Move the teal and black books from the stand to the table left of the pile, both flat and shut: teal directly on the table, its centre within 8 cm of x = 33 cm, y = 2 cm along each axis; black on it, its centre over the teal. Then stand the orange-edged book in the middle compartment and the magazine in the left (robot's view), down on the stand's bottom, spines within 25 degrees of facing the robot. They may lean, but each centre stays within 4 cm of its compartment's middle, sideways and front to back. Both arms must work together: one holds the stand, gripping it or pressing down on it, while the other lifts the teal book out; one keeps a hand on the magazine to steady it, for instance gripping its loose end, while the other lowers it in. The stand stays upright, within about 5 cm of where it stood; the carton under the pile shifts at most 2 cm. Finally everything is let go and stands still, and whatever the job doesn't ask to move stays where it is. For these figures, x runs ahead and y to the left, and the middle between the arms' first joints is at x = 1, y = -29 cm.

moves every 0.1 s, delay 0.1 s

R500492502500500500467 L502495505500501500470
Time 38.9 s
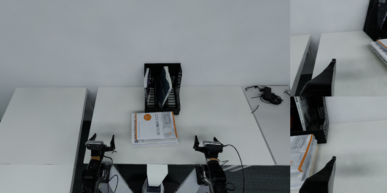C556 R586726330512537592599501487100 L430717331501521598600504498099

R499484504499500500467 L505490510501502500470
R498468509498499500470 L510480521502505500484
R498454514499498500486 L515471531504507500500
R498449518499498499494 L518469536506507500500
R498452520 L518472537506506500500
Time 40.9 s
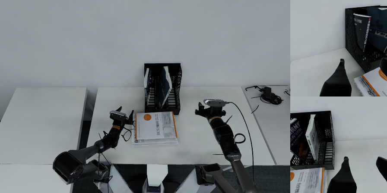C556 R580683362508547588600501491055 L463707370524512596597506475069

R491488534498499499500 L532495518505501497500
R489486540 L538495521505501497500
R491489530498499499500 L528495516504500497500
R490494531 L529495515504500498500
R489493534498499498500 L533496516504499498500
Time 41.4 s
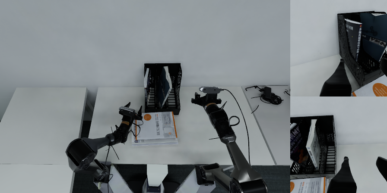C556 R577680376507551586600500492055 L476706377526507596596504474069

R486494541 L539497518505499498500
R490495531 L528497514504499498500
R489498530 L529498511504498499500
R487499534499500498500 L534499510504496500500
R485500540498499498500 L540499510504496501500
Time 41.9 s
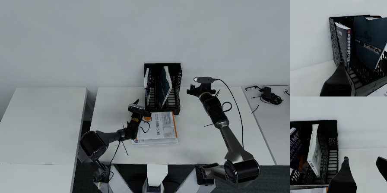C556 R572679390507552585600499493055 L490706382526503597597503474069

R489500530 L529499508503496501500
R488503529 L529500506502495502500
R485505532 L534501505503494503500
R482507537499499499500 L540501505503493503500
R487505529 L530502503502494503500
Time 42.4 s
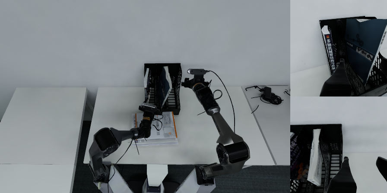C556 R567681403506555584600498494055 L505706385521500598598506479069

R488504525 L525501502502494503500
R489504522500500498500 L523501502502495502500
R489504521 L523501502502495502500
R491505518 L520501502502496502500
R493503515 L516501501501496502500
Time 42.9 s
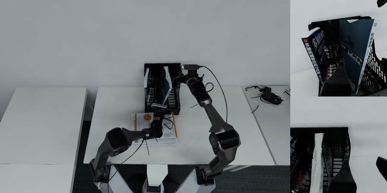C556 R562685414507556583600497494055 L516706385515499599598510485069

R496501510 L510501501501497501500
R497500508500500499500 L508501500
R497499508 L508501500501498501500
R496500509 L509500500
R495501508 L510500500501498501500
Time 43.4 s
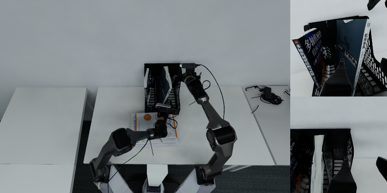C556 R561686417507556582600496494055 L521707386512498599599511488069

R494501508 L509500500501498501500
R496501507 L508501500
R497499505 L505501499
R499498503 L503500499
R499497502
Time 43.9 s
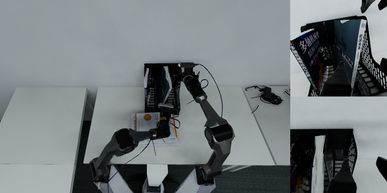C556 R559688419507557582600496494055 L523707386511498599599513489069

R499497502
R499497502
R500498501
hold
hold
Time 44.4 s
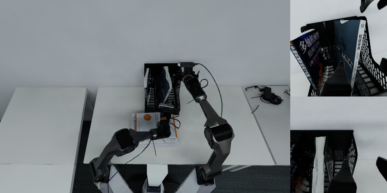C556 R559687420507556583600496494055 L524707386511498599599513490069

hold
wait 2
R500502504 L500501504500499500500
R500504507 L499501508500498500500
R500512519499499500489 L498501520500495500495
R500518529500499500489 L496501531500493500495
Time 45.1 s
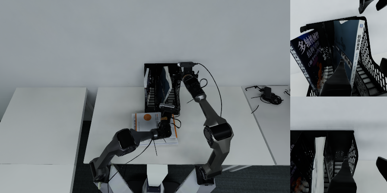C556 R559688422507556582600495494053 L525707386510497599599512491068

R500515523500499500494 L495501526500494501500
R502516525501500500495 L494502531500494501500
R502515529 L495502537499493500500
R502510525 L497502530499495500500
R503508518 L496504531498495501495
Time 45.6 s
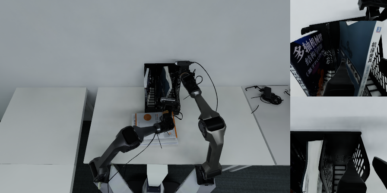C556 R558696432507557582600495495041 L524707398499495600599513501065

R503503513 L497504533498495500494
R503499509502499501460 L499503529498496500500
R503497505502499501460 L498504523498497501500
R503496503501499501476 L499503513499499501460
R501497502 L501502507499501500460
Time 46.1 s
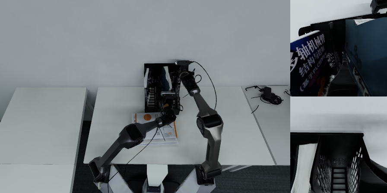C556 R559699435508557582600494495004 L523707408491496600599513509052

R500497502 L501502504499502500460
R500497502 L501501503499501500474
R500497502 L501502503499501499482
R500497502 L501501503499502499482
R500497501 L501501502499502499482
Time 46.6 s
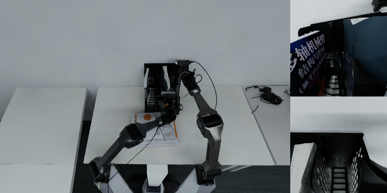C556 R559699436507558581600495495004 L523708409491496599599514510018

R500497501 L501501502
R500497501 L500501502
R500497501 L499496501499502498490
R500497501 L497492500499502497490
R500498501 L495479497500503494490
R500498501 L493467495501504493490
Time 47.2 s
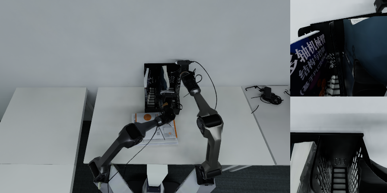C556 R559699436506558581600495496004 L522707410492497600599513508018

R500498501 L494456492503504492490
R500498501 L496445489505504493490
R500498501 L497436487507503492490
R500498501 L494426484509502492490
R500498500 L493430486510500494490
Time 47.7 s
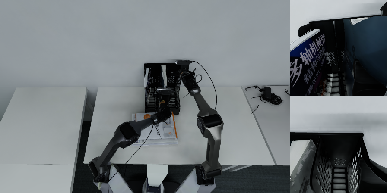C556 R559699436506558581600495496004 L520704409499505600600506500018

L490425484511499495490
L489425482511499495490
L490435484511499496490
L491439481510500497490
L491442480510500497490
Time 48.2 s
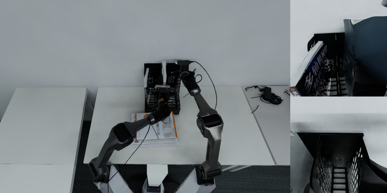C556 R559699436506558581600495496004 L519692406502503600600500498018

L491444479510500497490
L491444481510500497490
L491445483510500497490
L491448484510499497490
L491451484510499498490
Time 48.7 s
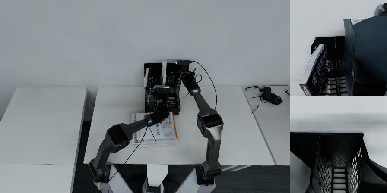C556 R559699436506558581600495496004 L518687401505503600600499495018

L491453484510499498490
L491454485510499498490
L491453485510499497490
L492454488511499497490
L492454490511498497490
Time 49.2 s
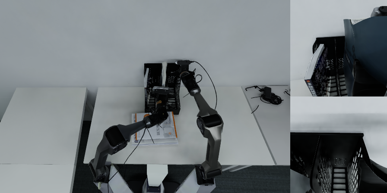C556 R559699436506558581600495496004 L517686398507503600600500493018

L493455492511498497490
L493455492510498498490
L493455493510498498490
L493455493510498498490
L493461494509498498490
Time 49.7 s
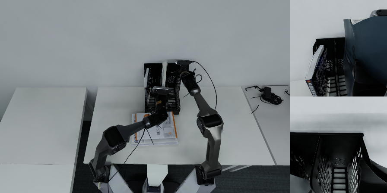C556 R559699436506558581600495496004 L517683397508502600600499492018

L493471497507497498490
L495484499504497499490
L497496501
L500503501
L502505500
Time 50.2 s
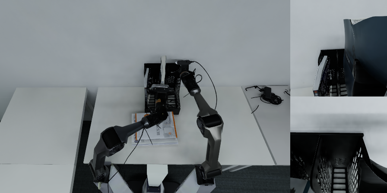C556 R559699436506558582600495496004 L515673396505493600600497495018

L502504500
L502504500
L501504500
L501504501
L501504501
L501503501
L501503501
L501503501
L500502500
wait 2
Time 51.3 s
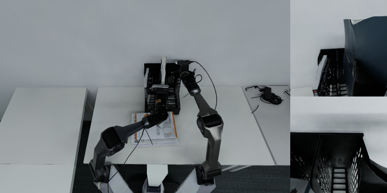C556 R559699436506558582600495496004 L516674396505494600600498494018

hold
L498500495500502500490
L497500490500503500490
L492500476500507500490
L489496465501511499490
L492491470502509499490
L489490470502510497490
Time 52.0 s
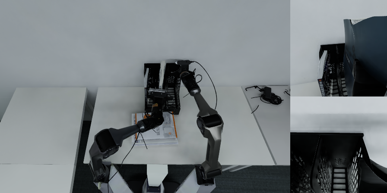C556 R559699436506558582600495496004 L513677389512496599599499488018

L485492467502510496490
L480495462501512496490
L486494473501508496490
L483494475500508495490
L478495473499509493490
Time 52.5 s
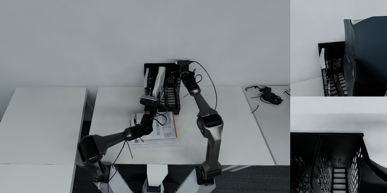C556 R559699436506558582600495496004 L507675378525496597597495474018

L471497468499511492490
L478497478500508494490
L475498483498505492490
L468500484497504489490
L467501486496503488490
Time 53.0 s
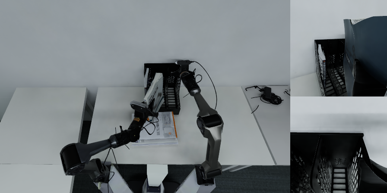C556 R559699436506558582600495496004 L499676367538497592591486462018

L463503492495500486490
L460505496493496483490
L468504500495496486490
L466505504494493485490
L463508508492491483490
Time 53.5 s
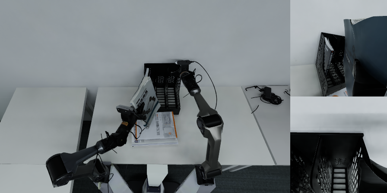C556 R559699436506558582600495496004 L485680364538499592587467464018

L470505507494492486490
L467506507493491484490
L462507508492490482490
L470505506493492485490
L466506508493490484490
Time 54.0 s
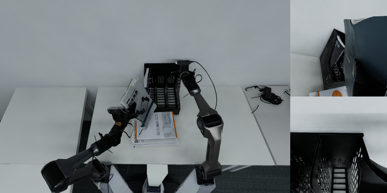C556 R559699436506558582600495496004 L473685366529505596583448478018

L462508508492489482490
L470506506494491485490
L467507507493491484490
L463508508492490482490
L470505506494492484490
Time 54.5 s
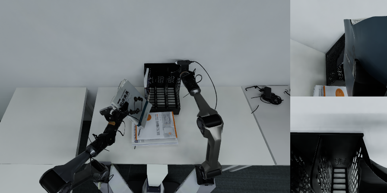C556 R559699436506558582600495496004 L462691367520513597574434493018

L468507506494491483490
L464508507493490481490
L471504506495491484490
L470508505495490483490
L468512505495489482490
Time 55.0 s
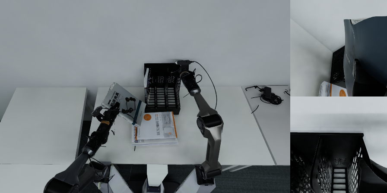C556 R559699436506558582600495496004 L450697368512523597563423510018

L472510505496490482490
L474515504496490482490
L474521504496489481490
L477521504497489482490
L476523504497489482490
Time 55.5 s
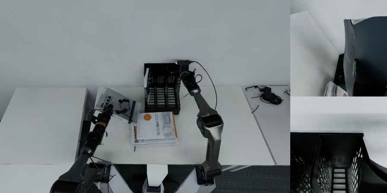C556 R559699436506558582600495496004 L439706367502532595548416527018

L475523504498488481490
L476520504499489482490
L476523504499488481490
L474525504498488481490
L476523503499488482490
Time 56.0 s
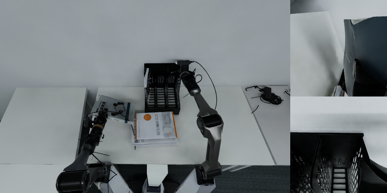C556 R559699436506558582600495496004 L430719366494541591529414541018

L475524503499488482490
L475527502499487481490
L477523503499488482490
L478526502499489484490
L480527502500489485490
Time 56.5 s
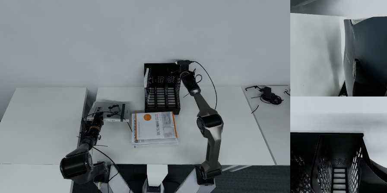C556 R559699436506558582600495496004 L422731366489550586509414551018

L486519502502491488490
L490518501502492490490
L491517501503493492490
L491513501503493493490
L492512500501493495514
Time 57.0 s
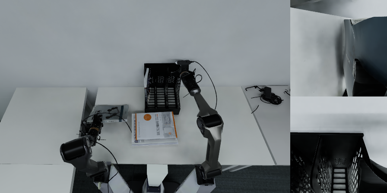C556 R559699436506558582600495496004 L420741366490554583499416554018

L493514499499493496510
L494514497498494496507
L495517496494495497524
L497517495491495497524
L497517494491495497512
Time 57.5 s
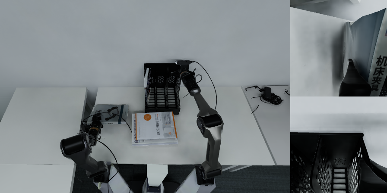C556 R559699436506558582600495496004 L418742367488554583496416554046

L496519492489494497526
L496518491487494497525
L496518491487494497522
L497519490487494497511
L497518489489494497505
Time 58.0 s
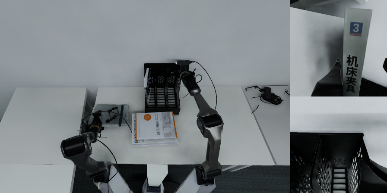C556 R559699436506558582600495496004 L418745367487562577496422562085

L497516489491494497500
L497514490493495496500
L497513491494495496500
L498512491495495497500
L498512491496496497500
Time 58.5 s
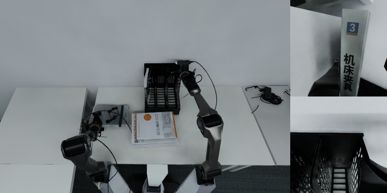C556 R559699436506558582600495496004 L418746367486566574495425566087

L498511492496497498500
L499509493497498498500
L500508494497498498500
L500507495497498499500
L500505497
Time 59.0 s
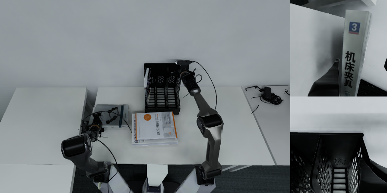C556 R559699436506558582600495496004 L418747365485568572492427568087

L500503498
hold
hold
hold
L501500497
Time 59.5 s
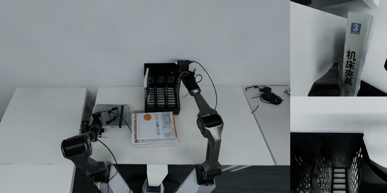C556 R559699436506558582600495496004 L418748364484569571490428569087

L502500493
L503500483
L503498476
L503495470
L504493467504501501500
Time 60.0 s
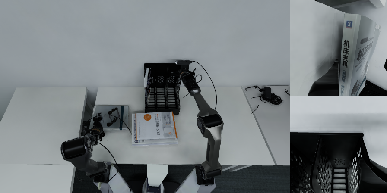C556 R559699436506558582600495496004 L419751357485572568489431571088

L506489471505502502500
L507486476506503503500
L508482483507505506500
L509478488508507508500
L512471497510510512490
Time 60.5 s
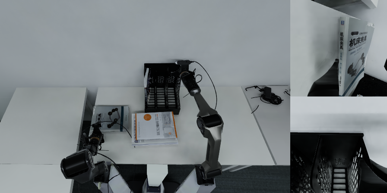C556 R559699436506558582600495496004 L421745347484566574494425566088

L514467502510512514490
L517468510509514516477
L517469517509515516481
L519468528510516517491
L520468535511515517500
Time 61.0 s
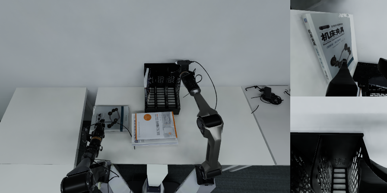C556 R559699436506558582600495496004 L426733351488551585521417552060

L522470537511514516500
L522473536511512515500
L518480528509510512500
L519481527509509512500
L522480529509509513500
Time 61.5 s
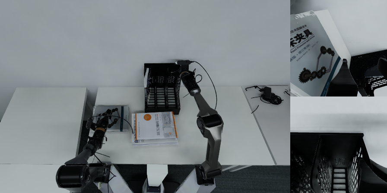C556 R559699436506558582600495496004 L434723366497537593545418534060

L520482526509507512500
L522482526509507513500
L525482526510507514500
L523484524509506512500
L525485523510505513500
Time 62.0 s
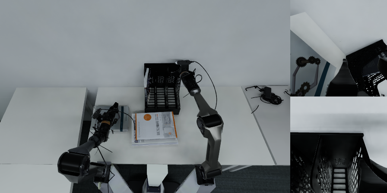C556 R559699436506558582600495496004 L443716377503526597562424519060

L529485524510505515500
L526487521509504514500
L528488519509503515500
L532489519509503516500
L528490516508502514500
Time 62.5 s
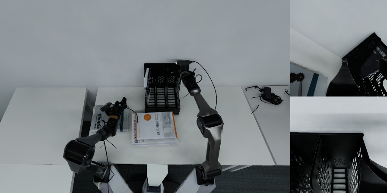C556 R559699436506558582600495496004 L454711386507515599577436505060

L530492514508501515500
L534493513508501516500
L530494511507501515500
L531497509507500516500
L535498507507499517500
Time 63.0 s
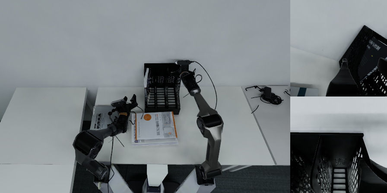C556 R559699436506558582600495496004 L468708391508507599589454496060

L530499505506499515500
L529501502506499515500
L528502500505498515500
L529502499505499515500
L519501500503499510500
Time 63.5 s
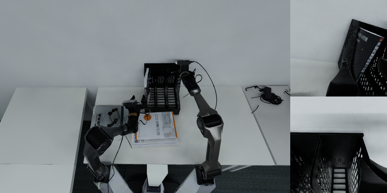C556 R559699436506558582600495496004 L481708392507502600596475493060

L514501500503499508500
L513501499503498508500
L514501499503498508500
L512500499502499507500
L509500499502499505500
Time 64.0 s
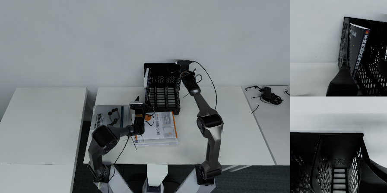C556 R559699436506558582600495496004 L487709391506500600599487494060

L507499500502500503500
L507499500502499503500
L508500499501499504500
L509500499501499504500
L506500500501500503500
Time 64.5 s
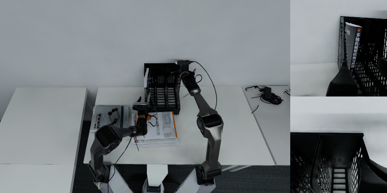C556 R559699436506558582600495496004 L491709390506499600600493494060

L503499501
L501498501
L501497501
L501497501
L501498501
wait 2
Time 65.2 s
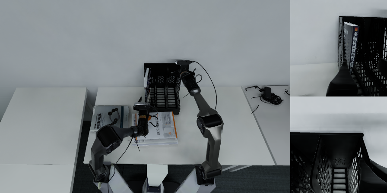C556 R559699436506558582600495496004 L491709390505499600600495495060

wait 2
L501499508501499500500
L501499515
L500500527500497500493
L499501537500496501493
L500503543499496501493
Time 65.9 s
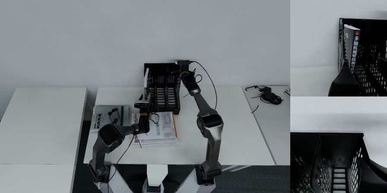C556 R559699436506558582600495496004 L493708395503496600600494497055

L500505544498497501500
L501505536497498501500
L501505529497498501500
L501504516498499501460
L500505507498500501460
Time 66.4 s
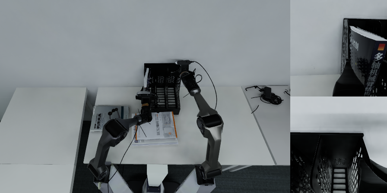C556 R559699436506558582600495496004 L493708411498495600600495501042

L499506502497500500465
L499505501497500500482
L500505501497500499482
L500505501497500499482
L500505501
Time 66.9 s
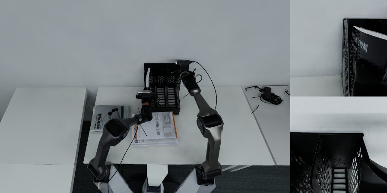C556 R559699436506558582600495496004 L493708412498495600600497502018

L500505500
L502499499
L504494499
L508480496
L510468492500500500490
